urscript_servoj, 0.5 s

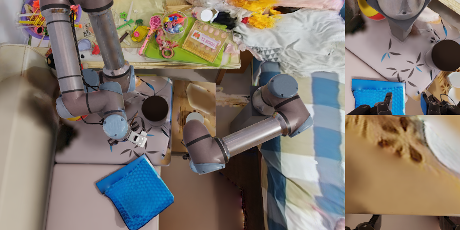R joints 204 1 103 -186 -105 -60, -218 -93 193, 29 -2 -96, -6 -100 0, 88. L joints -78 -118 137 -104 -92 -24, -216 247 822, 8 4 -100, 59 -81 1, 48. Camera -435 43 2004, 26 1 -97, 2 -100 0
servoj([3.5683, 0.0159, 1.8014, -3.2381, -1.8383, -1.0511]) # right
rq_move(0) # right
servoj([-1.3625, -2.0603, 2.3949, -1.8119, -1.5990, -0.4141]) # left
rq_move(115) # left

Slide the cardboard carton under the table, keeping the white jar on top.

servoj([3.4995, 0.0353, 1.8200, -3.2809, -1.8860, -1.1226]) # right
rq_move(114) # left
